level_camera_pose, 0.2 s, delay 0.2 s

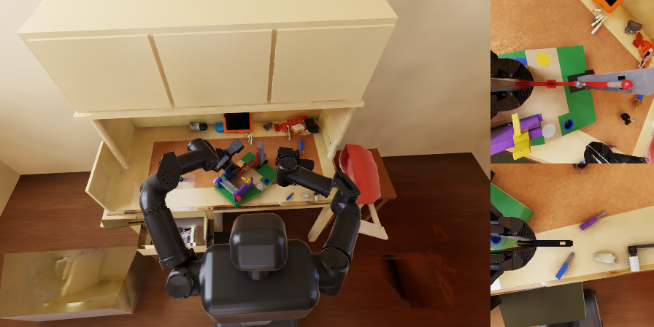R 174 1186 676, -3 100 -2, -16 -2 -99, 10. L -51 1143 724, 40 87 28, 58 0 -82, 7. Camera 1249, -1 83 55, 100 1 0
R544797419497600498484498401010 L487786431540587528558500418007

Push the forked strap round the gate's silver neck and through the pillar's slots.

R542794419496600504487504401000 L487786431540587528558500418000
